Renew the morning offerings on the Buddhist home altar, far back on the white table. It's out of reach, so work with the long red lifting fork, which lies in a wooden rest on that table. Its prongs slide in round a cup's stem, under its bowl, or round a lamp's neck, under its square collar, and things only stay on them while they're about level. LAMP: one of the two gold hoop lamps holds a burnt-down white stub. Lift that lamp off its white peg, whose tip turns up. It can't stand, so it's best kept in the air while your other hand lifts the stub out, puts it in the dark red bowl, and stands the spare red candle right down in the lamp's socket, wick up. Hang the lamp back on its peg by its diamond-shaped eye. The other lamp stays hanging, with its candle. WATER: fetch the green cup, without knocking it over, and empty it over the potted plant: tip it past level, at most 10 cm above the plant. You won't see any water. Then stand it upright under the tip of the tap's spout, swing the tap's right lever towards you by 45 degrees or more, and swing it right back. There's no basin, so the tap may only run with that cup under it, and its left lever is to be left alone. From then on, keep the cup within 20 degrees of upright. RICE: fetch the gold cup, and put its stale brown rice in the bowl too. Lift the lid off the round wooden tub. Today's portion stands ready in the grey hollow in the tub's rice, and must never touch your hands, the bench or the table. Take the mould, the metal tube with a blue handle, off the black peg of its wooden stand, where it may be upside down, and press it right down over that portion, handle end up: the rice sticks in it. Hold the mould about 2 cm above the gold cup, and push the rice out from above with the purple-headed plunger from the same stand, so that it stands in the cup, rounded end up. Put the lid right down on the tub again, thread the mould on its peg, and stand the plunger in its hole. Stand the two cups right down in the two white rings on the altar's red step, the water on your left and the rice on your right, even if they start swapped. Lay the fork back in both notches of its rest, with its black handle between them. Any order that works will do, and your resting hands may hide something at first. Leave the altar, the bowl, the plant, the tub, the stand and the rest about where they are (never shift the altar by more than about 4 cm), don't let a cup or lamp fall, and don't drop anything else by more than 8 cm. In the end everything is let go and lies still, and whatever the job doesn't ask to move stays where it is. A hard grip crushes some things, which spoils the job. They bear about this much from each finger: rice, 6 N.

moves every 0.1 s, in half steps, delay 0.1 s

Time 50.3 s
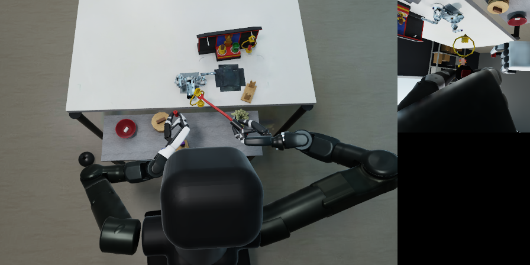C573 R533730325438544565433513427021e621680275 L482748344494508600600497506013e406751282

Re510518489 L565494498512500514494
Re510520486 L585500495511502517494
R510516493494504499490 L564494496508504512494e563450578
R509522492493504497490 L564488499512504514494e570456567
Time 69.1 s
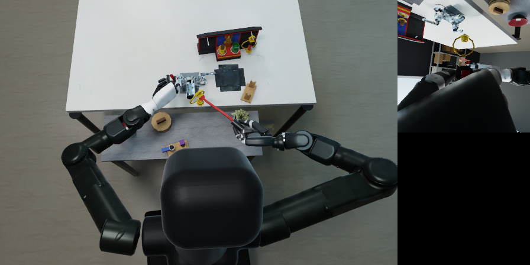C573 R534730325438543565432513427021e623687272 L471739376524530592594468486013e395728291

L472508456504496507494
L473508441509494511494
L481512424508496512494
L497518426507492514494
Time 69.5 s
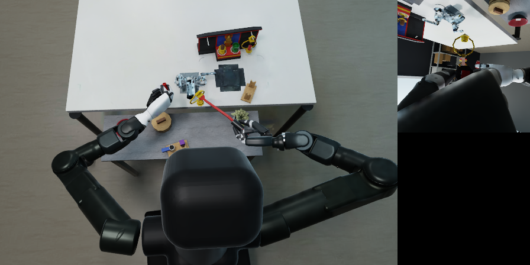C573 R534730325438543565432513427021e623687272 L467739366519526595596475488013e390729285

L520516428511490517494e503534479
L538516427513494516494e518544491
L535516448504500507494
L534514454504496507494
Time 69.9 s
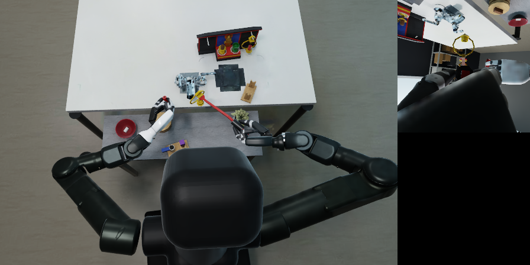C573 R534730325438543565432513427021e623687272 L470742354511520597599486492013e390734282

L538510449512492514494
L554516433511494517494
L569518441512494518494e571534542
L578516454515492519494e592530557
